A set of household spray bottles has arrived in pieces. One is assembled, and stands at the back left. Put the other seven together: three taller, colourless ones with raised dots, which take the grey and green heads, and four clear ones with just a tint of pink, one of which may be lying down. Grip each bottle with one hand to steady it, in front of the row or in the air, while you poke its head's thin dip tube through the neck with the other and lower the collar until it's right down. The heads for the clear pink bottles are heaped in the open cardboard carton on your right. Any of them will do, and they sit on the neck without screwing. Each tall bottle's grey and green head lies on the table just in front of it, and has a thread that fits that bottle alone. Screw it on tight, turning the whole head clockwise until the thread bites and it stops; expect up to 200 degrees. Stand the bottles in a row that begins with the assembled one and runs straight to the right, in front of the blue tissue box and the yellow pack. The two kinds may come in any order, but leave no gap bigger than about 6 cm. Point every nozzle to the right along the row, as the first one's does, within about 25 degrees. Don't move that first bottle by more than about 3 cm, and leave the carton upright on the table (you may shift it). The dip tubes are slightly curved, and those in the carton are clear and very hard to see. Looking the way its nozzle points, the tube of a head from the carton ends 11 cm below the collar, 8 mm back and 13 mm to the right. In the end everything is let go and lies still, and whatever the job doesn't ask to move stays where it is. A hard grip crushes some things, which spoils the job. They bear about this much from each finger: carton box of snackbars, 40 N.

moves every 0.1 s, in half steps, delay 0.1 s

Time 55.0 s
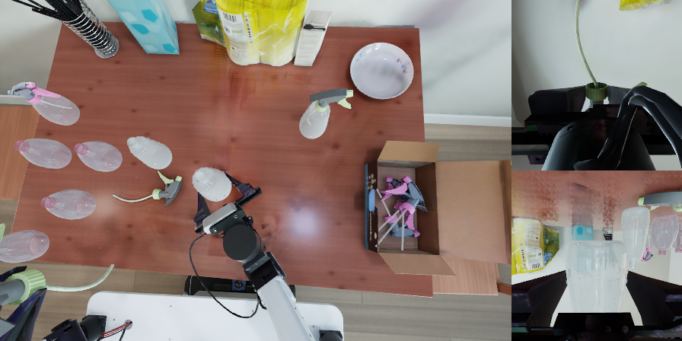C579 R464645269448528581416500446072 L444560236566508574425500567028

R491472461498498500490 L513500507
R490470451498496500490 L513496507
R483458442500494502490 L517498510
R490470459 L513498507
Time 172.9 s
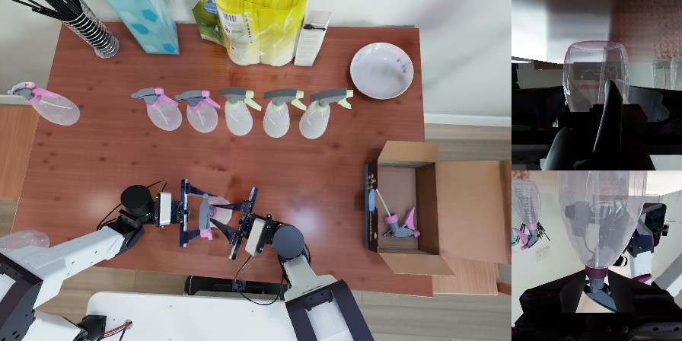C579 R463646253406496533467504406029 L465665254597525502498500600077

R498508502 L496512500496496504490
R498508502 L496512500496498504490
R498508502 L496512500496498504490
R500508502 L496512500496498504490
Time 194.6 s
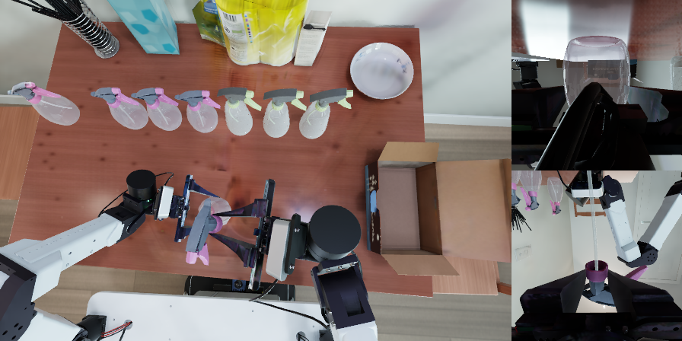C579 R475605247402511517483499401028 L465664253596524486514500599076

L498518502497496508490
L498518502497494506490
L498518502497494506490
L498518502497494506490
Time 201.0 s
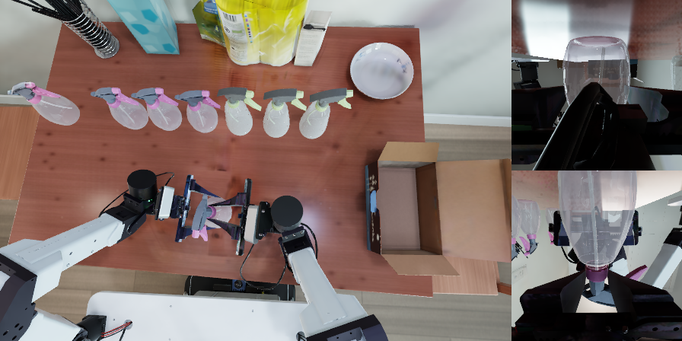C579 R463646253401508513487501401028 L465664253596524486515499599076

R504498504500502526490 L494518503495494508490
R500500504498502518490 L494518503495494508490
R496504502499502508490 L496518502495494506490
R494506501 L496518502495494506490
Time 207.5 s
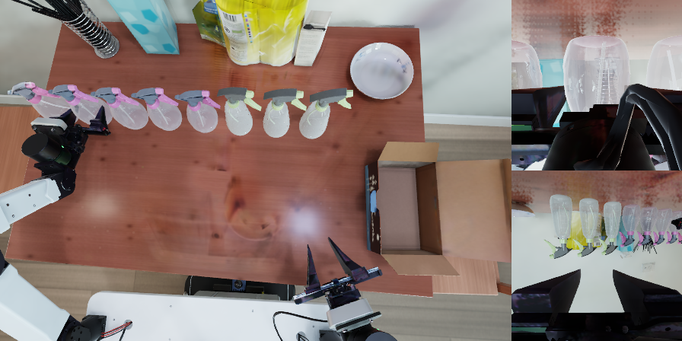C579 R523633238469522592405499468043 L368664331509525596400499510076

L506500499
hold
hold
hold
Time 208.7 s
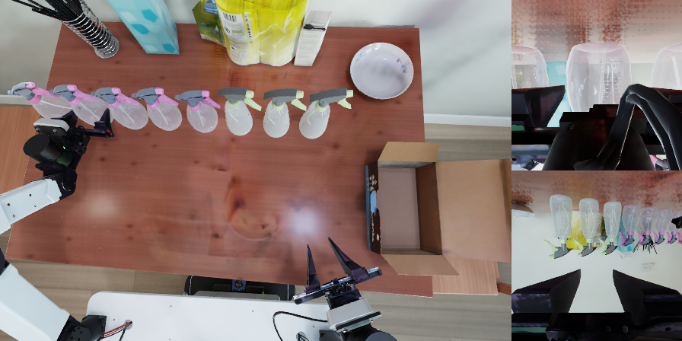C579 R523633238469522592405499468043 L370665330512527596401500512087

L492482475
L491470447
L490468451
L494468449
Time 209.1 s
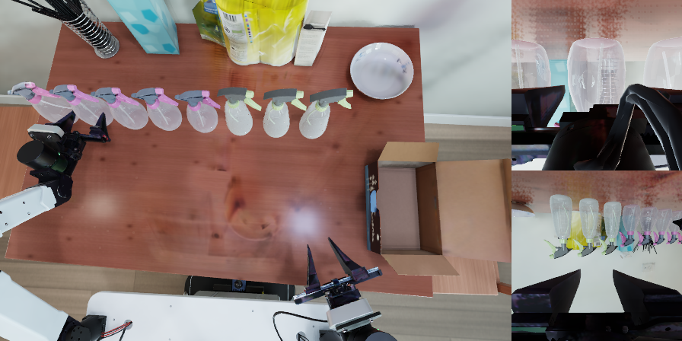C579 R523633238469522592405499468043 L368662325510527596401500511087

L497470438
L499470446
L501466446
L501466438
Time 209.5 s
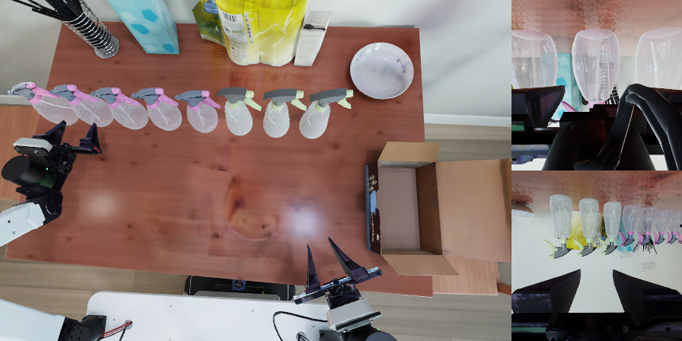C579 R523633238469522592405499468043 L368657314510526596401500511087

L500462430
L500472450500502500500
L502476450
L503474440496500498500
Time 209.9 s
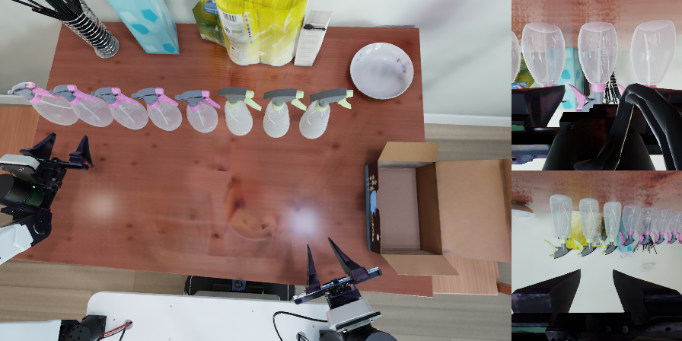C579 R523633238469522592405499468043 L367651303511525596401500511087

L502466430
L502478450
L502480450
L503476438
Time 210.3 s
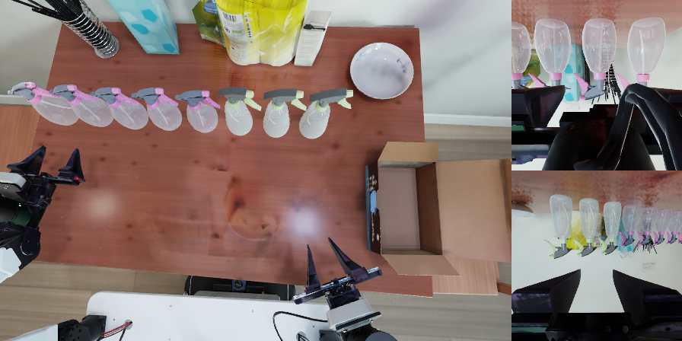C579 R523633238469522592405499468043 L367645293510526596401501510087

L504468432
L504478450
L504486458
L504488460496502500500
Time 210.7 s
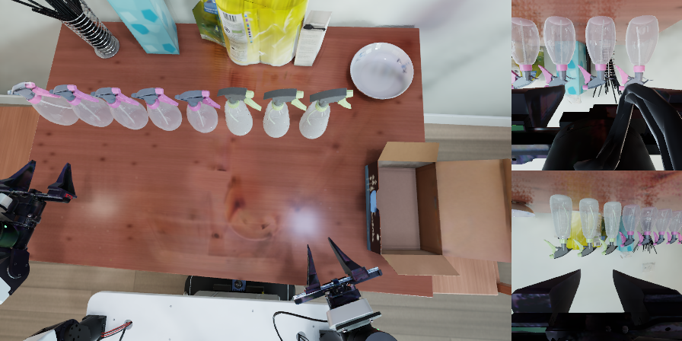C579 R523633238469522592405499468043 L367640282510526596401501510087

L503486462
L503490468
L504492474
L504494478
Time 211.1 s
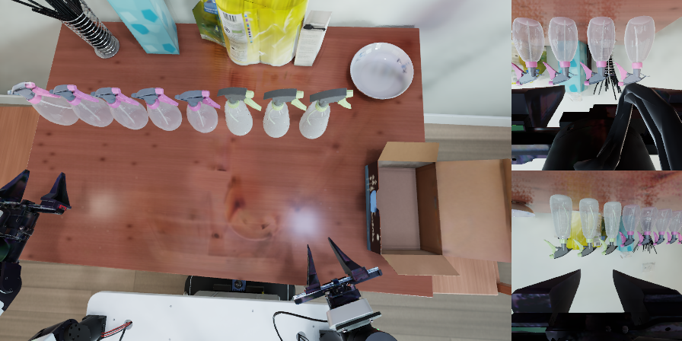C579 R523633238469522592405499468043 L367637276510526596401501510087

L504494482
L502496482
L504496482
L504494482
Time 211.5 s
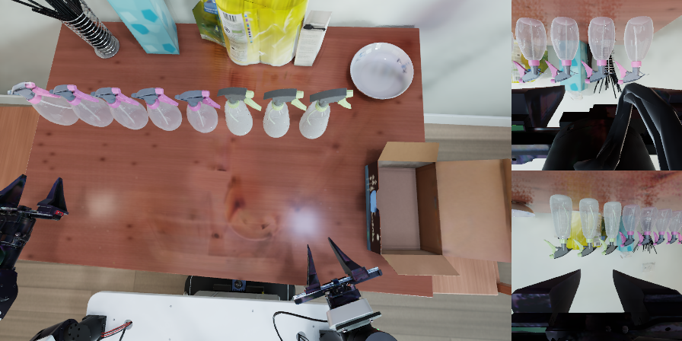C579 R523633238469521592405499468043 L367636273510527596401501510087

L503496488
L503498494
L502502496
L502500496
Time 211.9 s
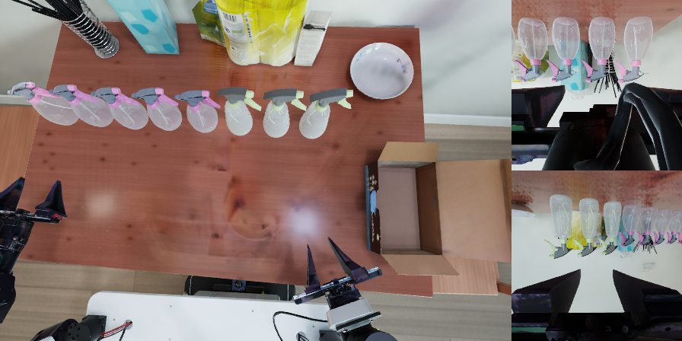C579 R523633238469521592405499468043 L368635272510527596401501510087

L502500496
L502500496
hold
hold
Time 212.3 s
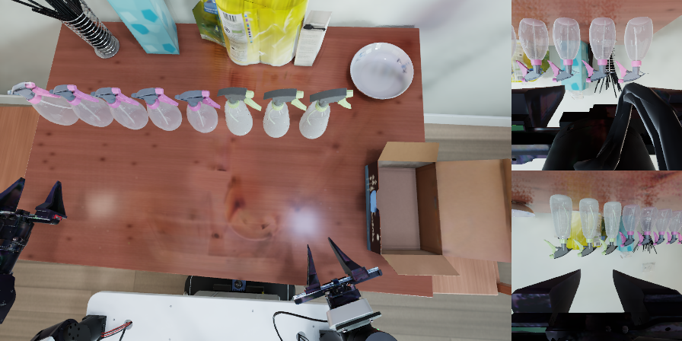C579 R523633238469521592405499468043 L368635271511527596401501511087

hold
hold
hold
hold
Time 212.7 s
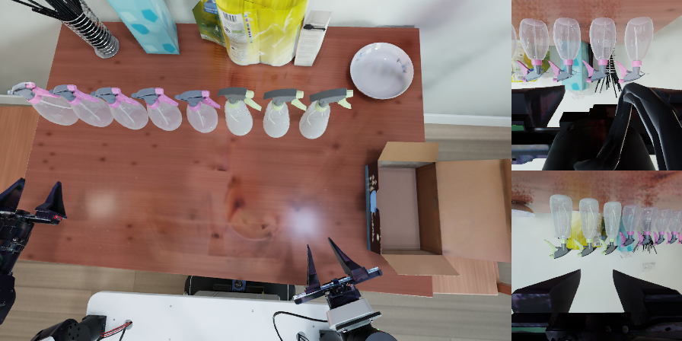C579 R523633238469521592405499468043 L368635271511527596401501511087

hold
hold
hold
hold
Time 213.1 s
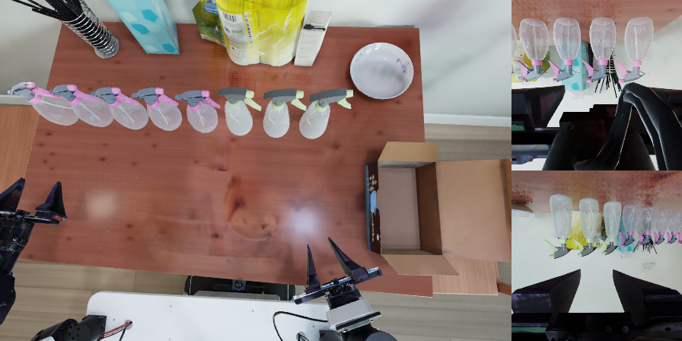C579 R523633238469521592405499468043 L368635271511527596401501511087

hold
hold
hold
hold
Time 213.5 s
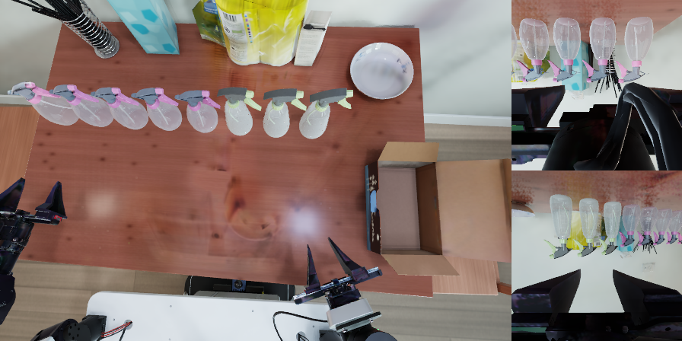C579 R523633238469521592405499468043 L368635271511527596401501511087

done
